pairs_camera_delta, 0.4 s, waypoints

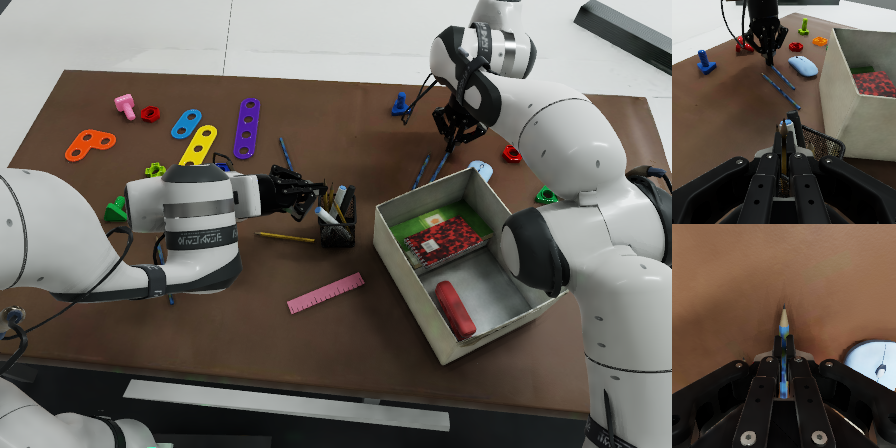R 276 -186 1066, -8 66 75, 86 42 -27, 6. L -31 -67 856, 80 -13 59, 48 72 -50, 6. Camera 847, -2 -51 -86

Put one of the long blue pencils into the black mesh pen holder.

R: position x=-8 y=-31 z=-57 rotation rx=+10.3 ry=-13.7 rz=-6.3 grip=-6 | L: position x=-2 y=+4 z=-1 rotation rx=+0.3 ry=+0.8 rz=-0.4 grip=+17
